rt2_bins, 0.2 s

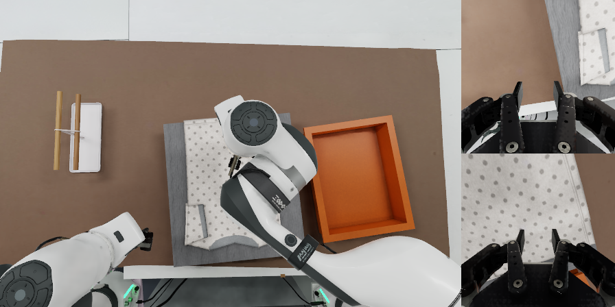R 515 -35 180, 1 1 -100, 95 -32 1, 44. L 286 231 224, 0 -4 -100, -16 -99 4, 44. Camera 433 -1 884, 9 -1 -100, 1 -100 1

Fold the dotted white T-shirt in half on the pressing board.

0 142 135 126 128 129 145 126 127 136 130 128 128 128 128
